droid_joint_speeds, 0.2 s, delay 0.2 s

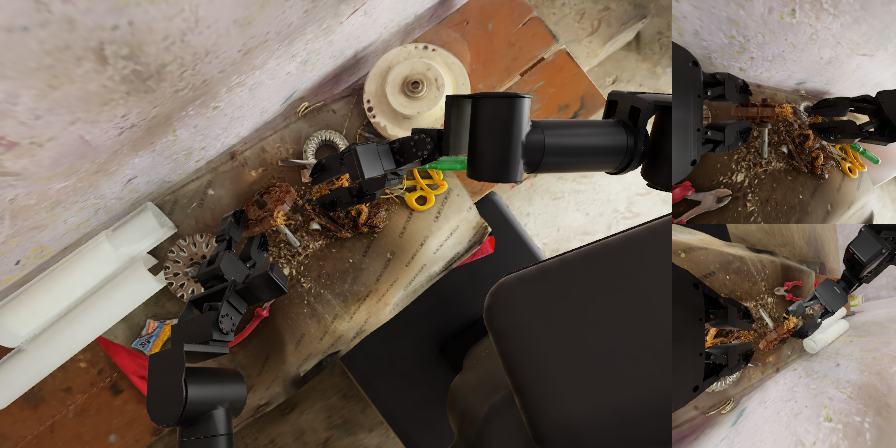R joints -11 -29 48 -120 -8 48 23, 330 77 93, 26 71 -65, 94 -33 1, 22. L joints 18 58 -16 -114 -16 3 -32, 359 220 71, 45 -52 -73, -86 -3 -51, 27. Camera 242 107 957, 3 -2 -100, -60 -80 0

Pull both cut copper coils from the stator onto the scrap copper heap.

[0.09, 0.24, 0.13, 0.14, 0.10, 0.32, -0.26, 1.00, 0.00, 0.00, 0.00, 0.00, 0.00, 0.00, 0.00, 1.00]
